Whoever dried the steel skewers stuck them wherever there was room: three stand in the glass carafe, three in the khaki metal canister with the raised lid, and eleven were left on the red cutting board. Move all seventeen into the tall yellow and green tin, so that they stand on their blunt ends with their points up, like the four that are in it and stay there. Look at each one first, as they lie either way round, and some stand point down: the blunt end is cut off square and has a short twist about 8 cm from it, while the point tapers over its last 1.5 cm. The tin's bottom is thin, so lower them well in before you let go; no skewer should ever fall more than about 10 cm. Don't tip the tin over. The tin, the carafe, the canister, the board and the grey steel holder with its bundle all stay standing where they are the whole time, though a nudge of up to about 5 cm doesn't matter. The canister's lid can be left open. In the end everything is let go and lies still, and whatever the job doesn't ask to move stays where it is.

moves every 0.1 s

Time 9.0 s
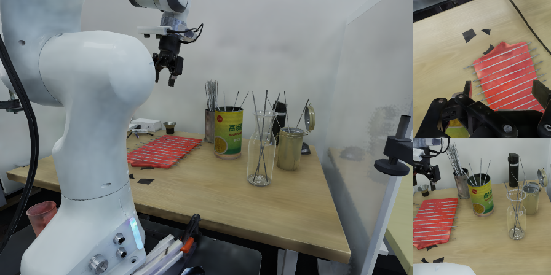C519 R459520453476596489425489566088e450423346

R496503500500492500460
R492507499500484499460
R488509499500477498460
R487511499500474498460
R487511499500473497460
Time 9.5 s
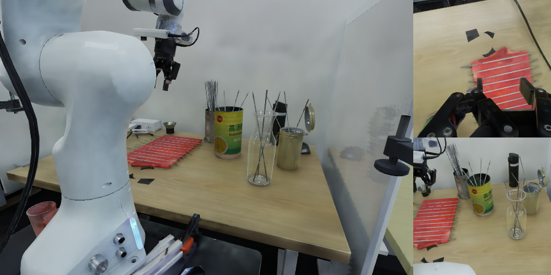C519 R456523452479597485414489549053e450423347

R488510500501472497462
R489510501501472497471
R490510501501471498480
R490510502501471498489
R490510503501472498500
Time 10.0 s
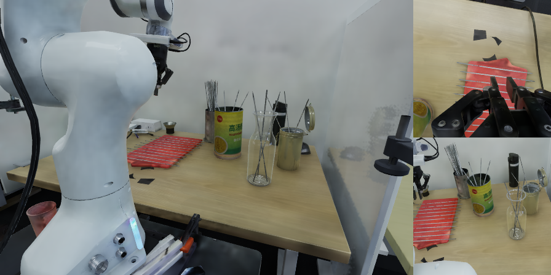C519 R450527451487597480402491517020e449424350

R490510504502472497500
R490510504502472497500
R489510504502471497500
R489511503502471498500
R489511503502471498500
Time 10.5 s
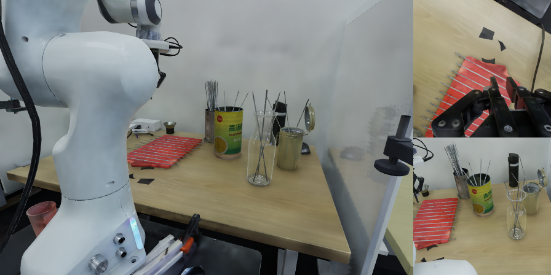C519 R445530451497597478402492482020e449424352

R490512503502472498500
R490512502502472497500
R490513501502472497500
R489513500502471497500
R489513500502471498500
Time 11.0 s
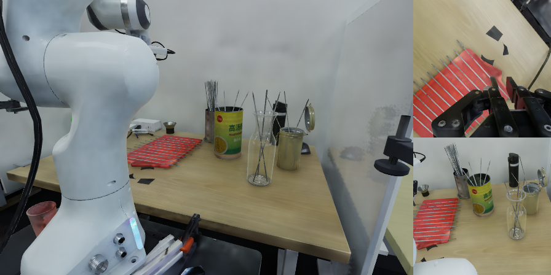C519 R440534451506598479414494450020e447424354

R490512500502471498500
R490512500502472498500
R490512501503472497500
R489512501503471497500
R493509500502479498500
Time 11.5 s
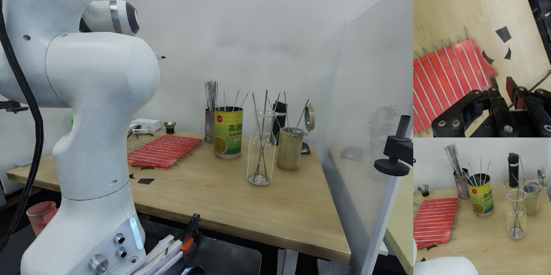C519 R435538451514598484435497424020e446425354

R494508500502481498500
R496507501502482499500
R495507501502482499500
R497505501502486499500
R496505501502487498500
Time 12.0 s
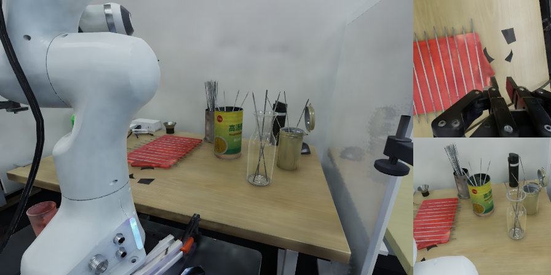C519 R433541451518598487450497413020e445425354

R496505501502486498500
R495505501502484498500
R495505500502485499500
R497504500502489499500
R500502500502493499500
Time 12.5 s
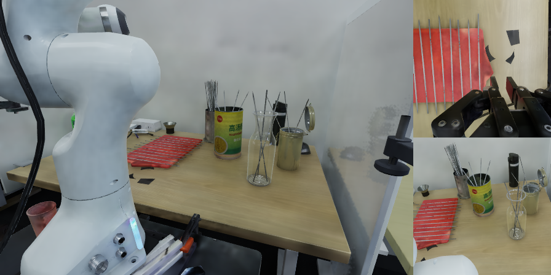C519 R431543451520597490463498407020e445425353

R501501501502496499500
R502500501502497499500
R501499501502497499500
hold
hold
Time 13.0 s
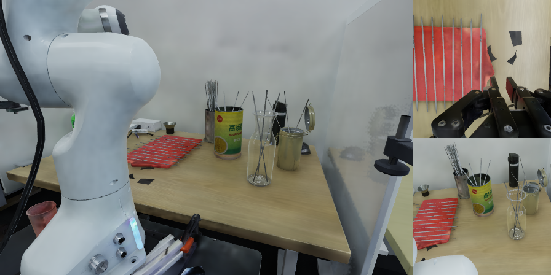C519 R431543452521597492466499406020e445425353

R501498499
R501498499
R501498499
hold
hold
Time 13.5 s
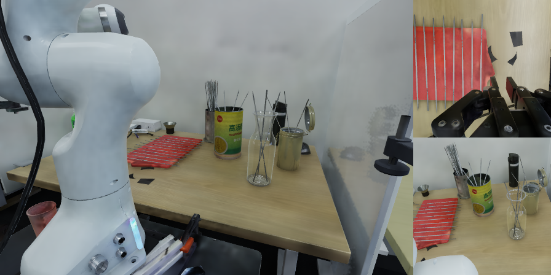C519 R431542452522597492466500406020e445424352

hold
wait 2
R509512502500501503500
R518524504501500505500
R527534506501501506500
R523529505500501505500
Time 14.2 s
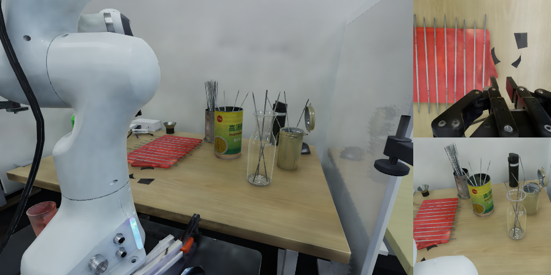C519 R436547452519598495467501406020e446424353

R523532506500501506500
R522534507501501507500
R526539508501501508500
R520531506500502507500
R521532506500502507500
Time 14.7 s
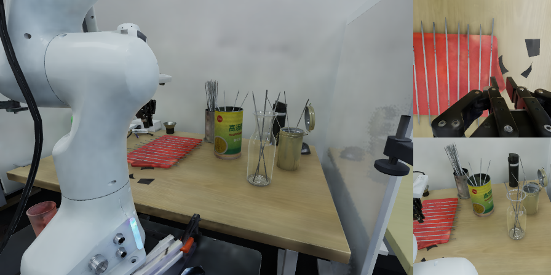C519 R445558453514599497467501406020e449426359

R521534508501502508500
R524538509501501508500
R519531506500501507500
R520534506500502507500
R519537508501502508500
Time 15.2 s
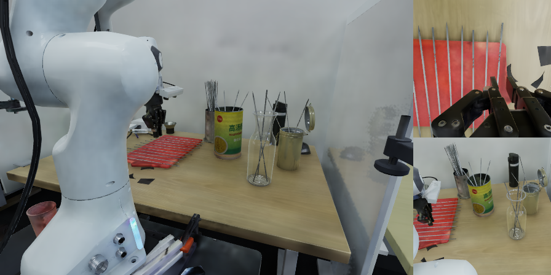C519 R453569455507600499467501405020e452428366

R520540508501502508500
R517535506500502507500
R513534505499501505500
R508530505499501503500
R505528506500501503500
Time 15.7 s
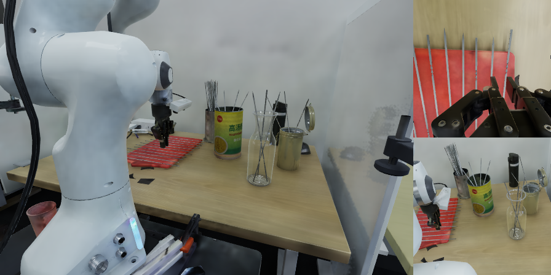C519 R458580455502600500467501405020e457431373

R504525507
R505522507
R506520506
R506518506
R506517507
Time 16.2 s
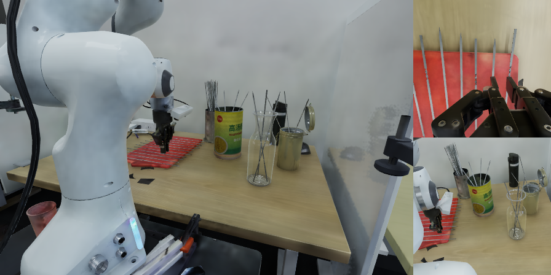C519 R458585455500600501467501406020e458434378

R507516507
R507516508
R506514508
R505511508
R505509507
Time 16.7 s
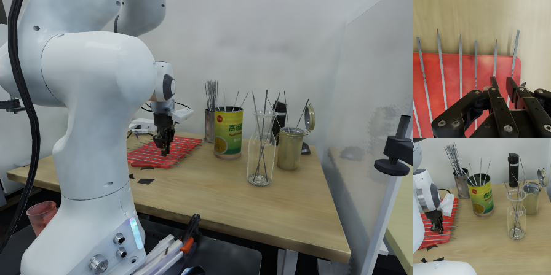C519 R459588456500600501467501406020e459435380

R505507507
R505507507
R505507507
R504507505
R503505503
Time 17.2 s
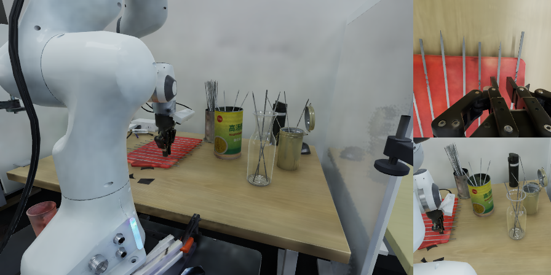C519 R460589457500600501467501406020e460436381

R501503502
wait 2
R500498498
R500498498
R500498497
R500498497
R500498497
R500498497
R500498498
R500498498
R500498498
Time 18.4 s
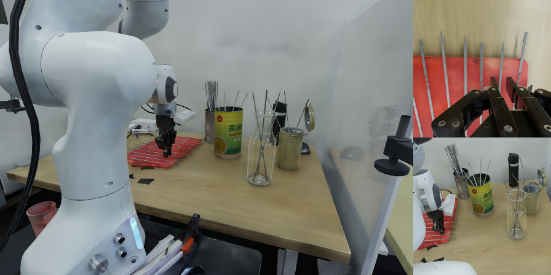C519 R460590458500600500467500406020e460437383

R500498499
R499503498
R499508497
R499508497
R499511498
R499514499
R499516499
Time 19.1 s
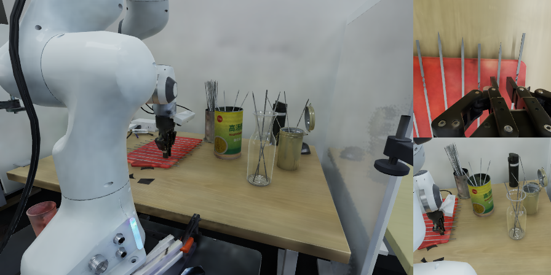C519 R460591456500600499467499405020e460437383

R499516500
R499516502
R498515503
R498514504
R498513505
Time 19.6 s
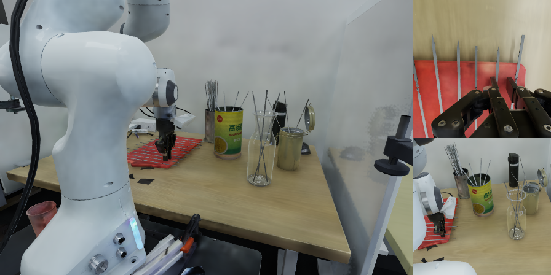C519 R460594455500600498467498406020e461439384

R498513505
R498511505
R498510506
R498509506
R498508506
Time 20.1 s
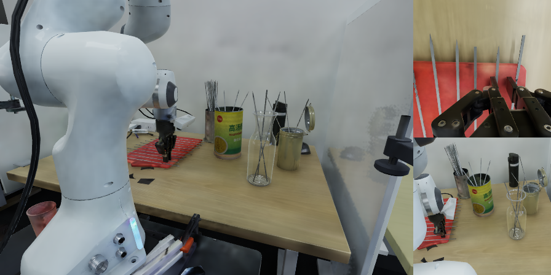C519 R460595455500600498467498406020e461439385

R498508506
R498508505
R499506504
R499504503
R499504502
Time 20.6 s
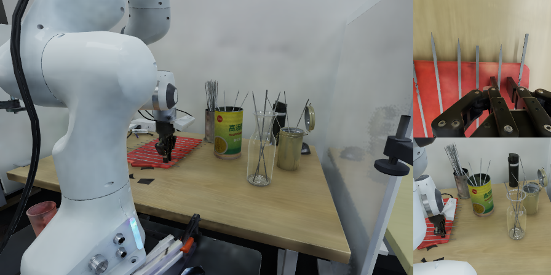C519 R460596456500600500467500406020e461440386

R499504502
R499504502
R499504502
R499504502
R499504502
R499504502
R499504502
R499504502
R499503502500501500481
R499503502500501500481
R499495502500500500483
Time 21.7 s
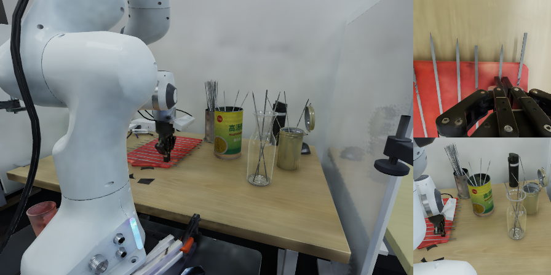C519 R459596456500600500466500406005e460440386

R500488501500500500493
R501471501
R501456499
R500458497
R500465494
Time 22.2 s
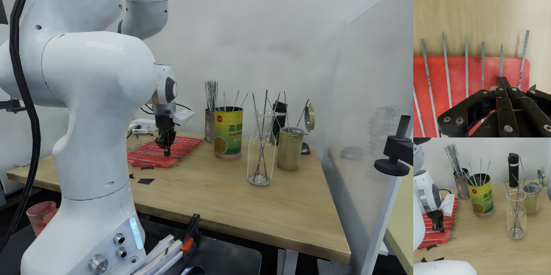C519 R460589459501600502466502406003e460437383

R500476491
R500485488497500502498
R499489487497500502498
R500491490
R500492493
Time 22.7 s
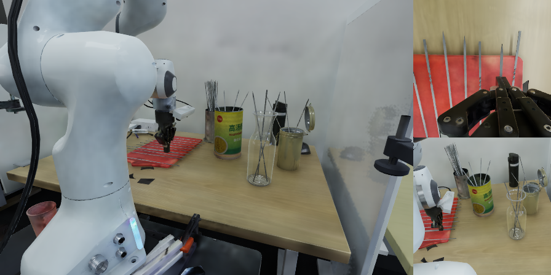C519 R460585457500600500465500406003e459435379

R500494496
R499497498
hold
hold
R500502502
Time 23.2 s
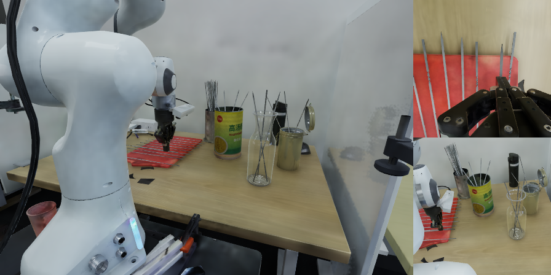C519 R459584456500600500466500406003e459433376

R500502502
R500502502
R500502502
R500502502
R500502502
R500502502
R510480506501497494498
R519459509501494488498
R528438512502491482498
R532424513502491479498
R532418512503491477498
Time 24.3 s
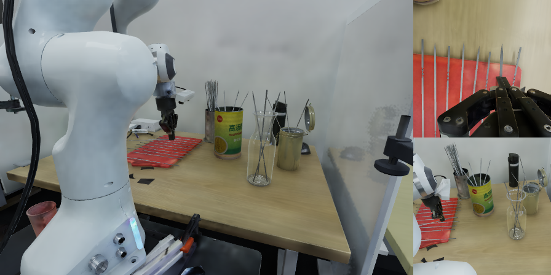C519 R467570460514599501476504403003e456430369

R532418511503491477498
R533420511503491477498
R533422511503491477498
R535423513503491477498
R536424514503491477498
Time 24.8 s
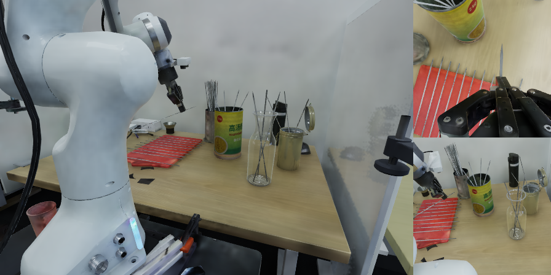C519 R479542464540591507492511401003e451425355

R537426515503491477498
R538427516503490477498
R539428517503489476497
R541429518503488476498
R544430519503488476498
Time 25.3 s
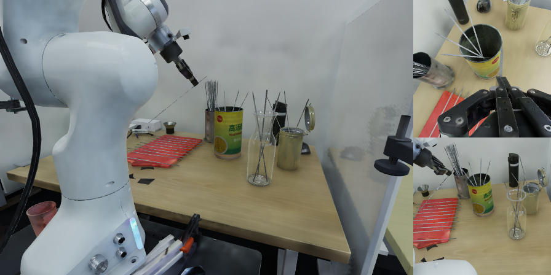C519 R492516470563576517510514401003e449423347

R548431520503489476498
R551433521502489477497
R552435522502490478498
R554438524502490479497
R554440526503489479498
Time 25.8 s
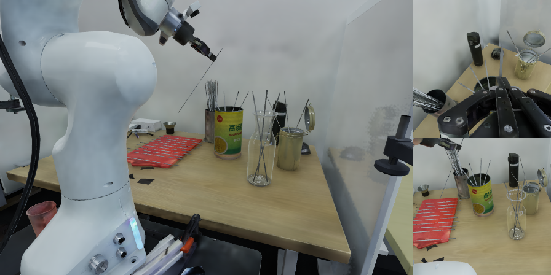C519 R511493476579556527526510404003e450423345

R555444529503488480498
R556447530503488480497
R552457530502489482498
R547467530502489483498
R542475530502490485498
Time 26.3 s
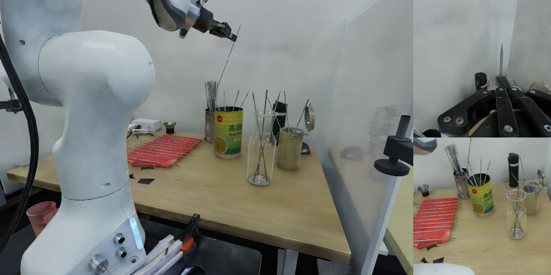C519 R531475483586535538539503408003e452423346

R532499526502491488498
R524521523503493491498
R514529519503494494498
R504538514503495497498
R497542508502496500498
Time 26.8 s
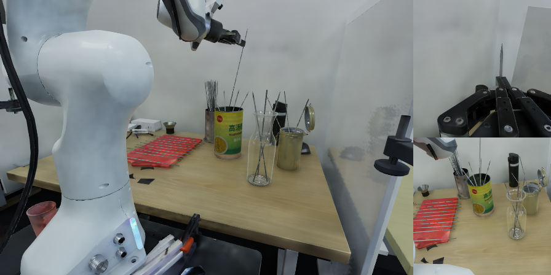C519 R539481487587525543544498410003e456424353

R492546503502497501497
R492536502503498501497
R490537501503498500497
R489538500503499500498
R488544499503499499497
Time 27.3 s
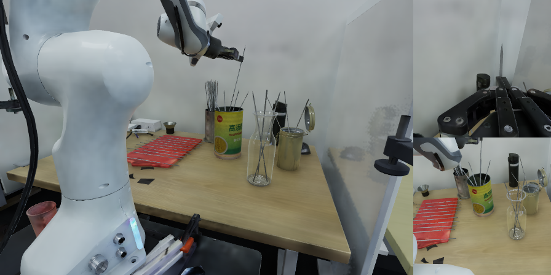C519 R537496487586526544546498411003e458426357

R489535500503499499498
R489536500503499499498
R489537500503499499498
R488540500503499499498
R489535501503499499497
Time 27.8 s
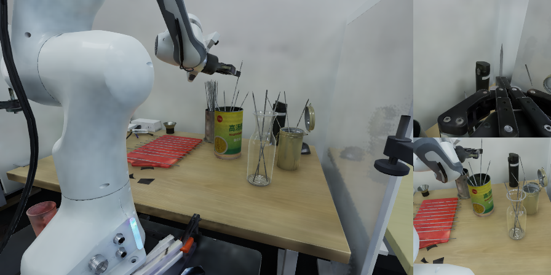C519 R535511485586526543545498411003e459427362

R490531501503498499498
R491526502503498499498
R492523502503498499498
R492520502503499499497
R492517502503499499498
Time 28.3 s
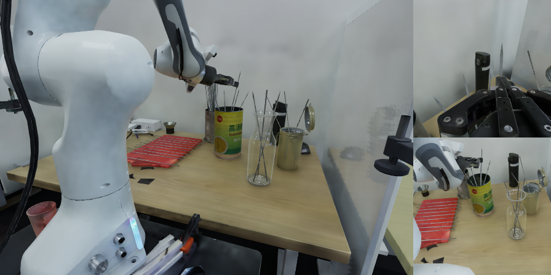C519 R533520484587526543545497411003e460429366

R492514503503498499498
R492512503504498499498
R493510503504498500498
R493510503503498500498
R493510503503498499498
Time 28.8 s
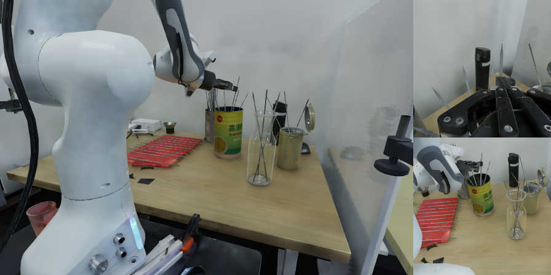C519 R533525484586526543545498411003e461430368

R493508503503498499498
R494505503503498499498
R494503504503498499498
R494501504503498499497
R494501504503498499498
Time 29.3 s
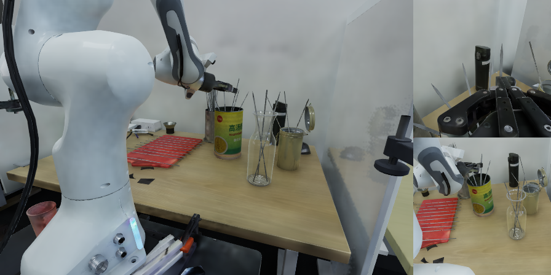C519 R532526484586526543545498411003e461430369

R494501504503498499498
R495501503503499500498
R497501501
hold
hold
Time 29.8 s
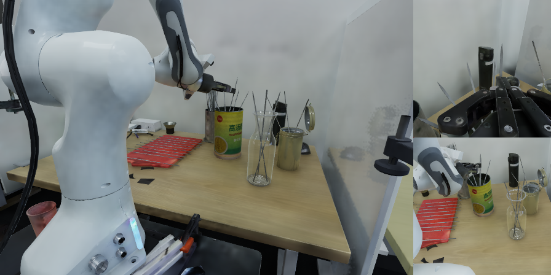C519 R531526485586525545546500411003e461430370

hold
hold
R501500499500500500518
R500499499500500500517
R491496494500500500515
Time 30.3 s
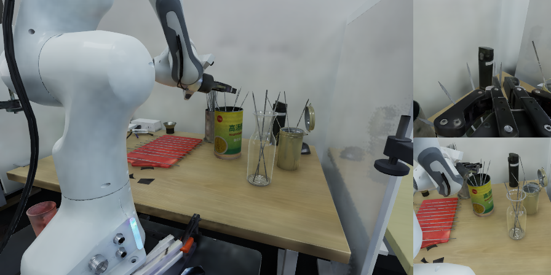C519 R531526485586524545546500411017e460430369

R482492489499501501507
R469490483499504508500
R460488477499508515500
R456492476498511520500
R455497477497511523500
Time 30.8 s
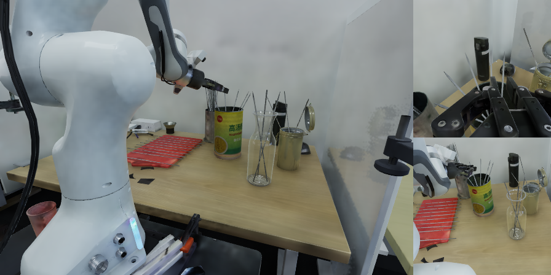C519 R520526480586536537537507407020e457428365

R458508481497510524500
R460518484497510525500
R463528488497510525500
R464534492497510524500
R473526497498506518500
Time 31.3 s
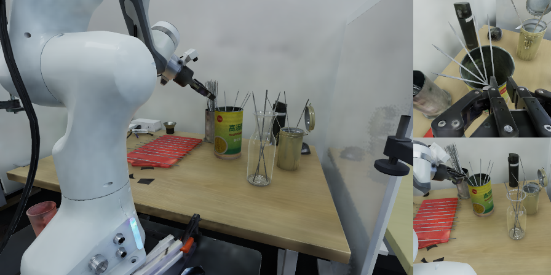C519 R507533474577559523519513403020e454426361

R473529501498506518500
R471533503499507520500
R475528505499505517500
R473529507499506518500
R471532508499507520500
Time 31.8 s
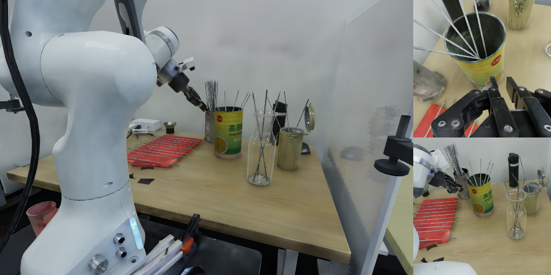C519 R498544470566574515506515401020e455427364

R475526510499505518500
R474528511499505519500
R472531511500506520500
R477525512500505517500
R476528512500506519500
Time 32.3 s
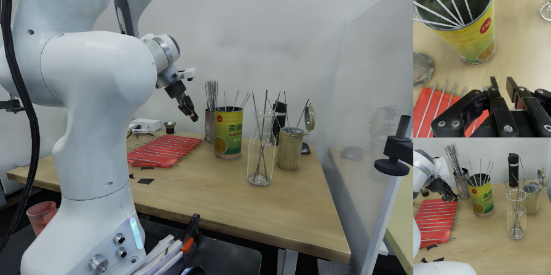C519 R489555469551586507492513401020e456429369

R474531511500507521500
R478524512501505518500
R477527512501506518500
R474530512501507520500
R478524513502505517500
